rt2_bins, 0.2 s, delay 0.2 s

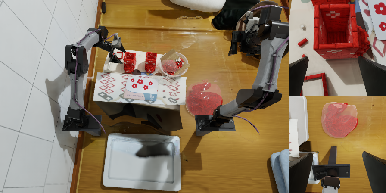R 271 -445 304, 47 1 -89, -1 -100 -2, 87. L 427 170 66, -19 -88 -45, -98 21 -1, 87. Camera -240 6 991, 38 2 -92, 0 -100 -2

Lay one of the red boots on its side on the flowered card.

0 128 128 128 128 128 128 0 128 124 126 128 128 128 0
